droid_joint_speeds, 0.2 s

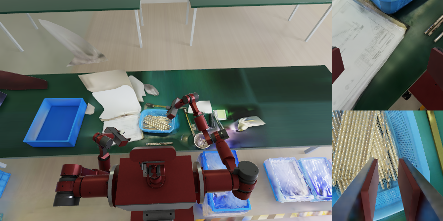R joints 155 -91 -115 -54 43 92 -42, 609 -76 132, 21 42 -88, 93 -38 4, 18. L joints -96 -102 122 -144 3 122 16, 407 249 157, 42 -35 -84, -70 -71 -5, 82. Camera -165 -40 1320, 56 -2 -83, -4 -100 -1

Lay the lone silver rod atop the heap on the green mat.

[0.35, -0.36, -0.27, 1.15, -0.10, -0.29, -0.43, 0.83, -0.04, 0.13, -0.70, -0.20, -0.29, 0.03, -0.12, 0.00]
